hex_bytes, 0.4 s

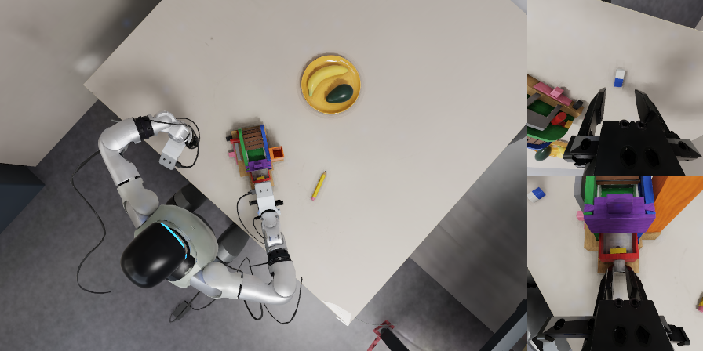R -3 1286 13, -14 70 70, 98 0 20, 18. L -243 1273 166, -1 100 0, -83 -1 56, 46. Camera 1327, 0 100 4, 100 0 0

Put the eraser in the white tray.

8AF8048A6800800800FFF800800800800800800732
